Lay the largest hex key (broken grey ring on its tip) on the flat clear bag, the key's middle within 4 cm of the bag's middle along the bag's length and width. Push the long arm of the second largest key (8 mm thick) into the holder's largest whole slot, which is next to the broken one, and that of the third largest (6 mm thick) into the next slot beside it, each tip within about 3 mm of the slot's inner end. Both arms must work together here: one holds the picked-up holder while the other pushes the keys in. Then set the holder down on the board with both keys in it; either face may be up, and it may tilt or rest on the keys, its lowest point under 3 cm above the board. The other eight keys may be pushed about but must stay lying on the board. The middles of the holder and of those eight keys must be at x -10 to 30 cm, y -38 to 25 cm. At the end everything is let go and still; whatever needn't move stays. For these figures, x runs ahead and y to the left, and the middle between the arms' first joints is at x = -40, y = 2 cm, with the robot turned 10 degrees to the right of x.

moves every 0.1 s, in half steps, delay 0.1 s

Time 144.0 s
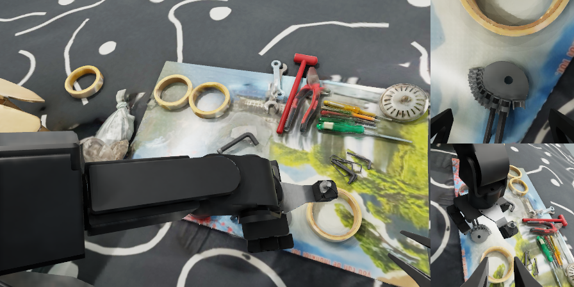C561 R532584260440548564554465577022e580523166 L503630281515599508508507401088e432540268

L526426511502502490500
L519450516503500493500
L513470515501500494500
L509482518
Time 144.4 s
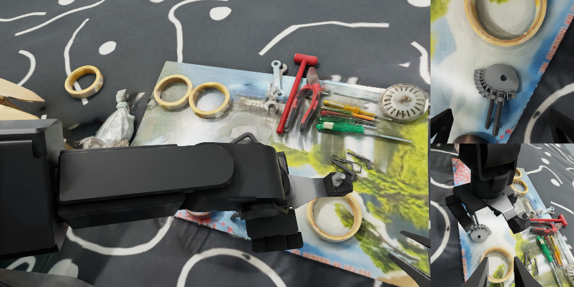C561 R532584260440548564554465577022e580523166 L505621280518598507507506400088e427539271

L506484520
L506484520
L506482520
L506482522
L506484520
L506484522
L506484520
L506484520
L506484520
L506484522
L506484520
L505486517
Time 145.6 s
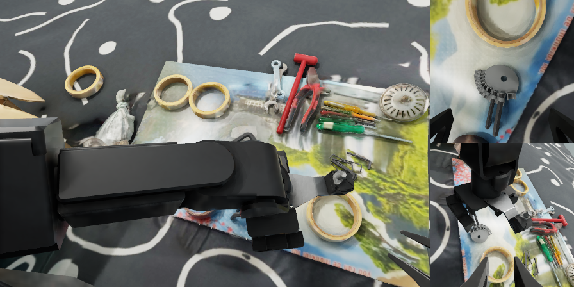C561 R532584260440548564554465577022e580523166 L506621281518598507507506400088e427539271

L504490513
L504490513
L502490513
L502490513
L504490513
L504490513
L502490513
L502490513
L504490513
L504490513
L502490513
L502490513
L504490513
L504490513
L504490513
L504490513
L504490513
L502492511
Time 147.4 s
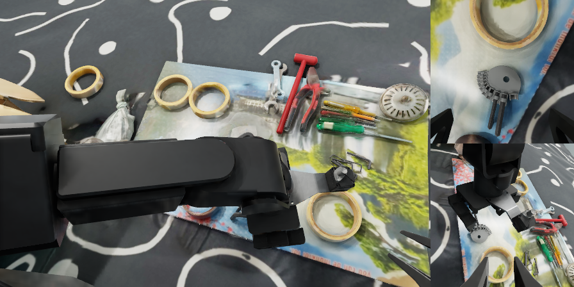C561 R532584260440548564554465577022e580523166 L506620282519598507508506400088e427538271

L499496504
hold
hold
hold
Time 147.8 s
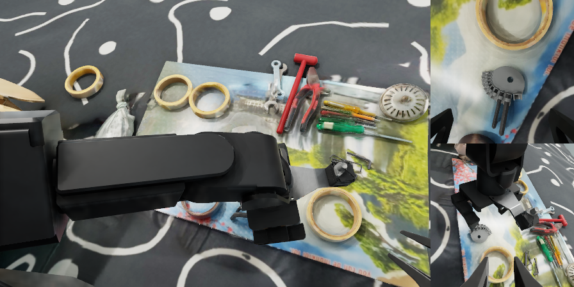C561 R532584260440548564554465577022e580523166 L506619283519598508508507401088e427538272

hold
hold
hold
hold
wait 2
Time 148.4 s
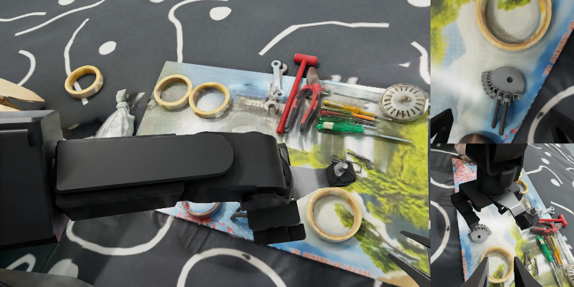C561 R532584260440548564554465577022e580523166 L506619282519598508508507401088e427538272

hold
hold
hold
hold
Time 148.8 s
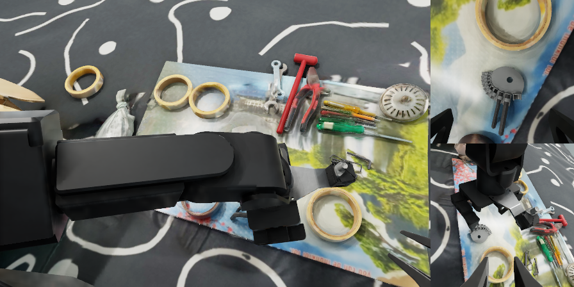C561 R532584260440548564554465577022e580523166 L506619282519598508508506401088e427538272

hold
hold
hold
hold
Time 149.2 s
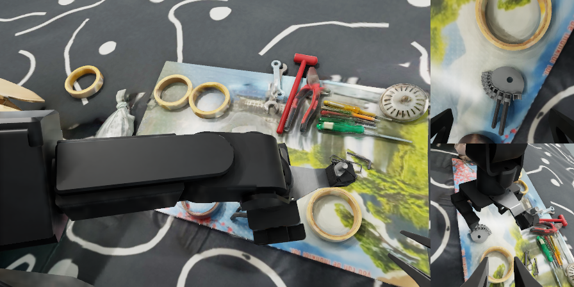C561 R532584260440548564554465577022e580523166 L506619282519598508508506401088e427538272

hold
hold
hold
hold
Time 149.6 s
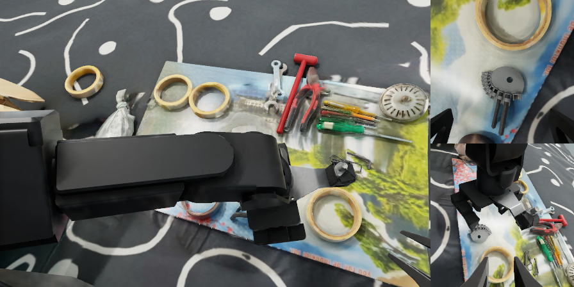C561 R532584260440548564554465577022e580523166 L506619282519598508508506401088e427538272

done
